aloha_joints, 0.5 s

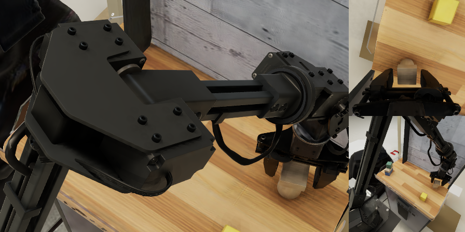R joints -23 29 10 0 49 -40, 333 -145 48, 2 -1 -100, -28 96 -1, 44. Camera 17 -176 640, 44 27 -86, 53 -85 0
[-0.397, 0.509, 0.183, 0.002, 0.861, -0.696, 0.86]

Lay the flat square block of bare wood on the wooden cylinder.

[-0.396, 0.420, 0.165, 0.000, 0.976, -0.695, 1.00]
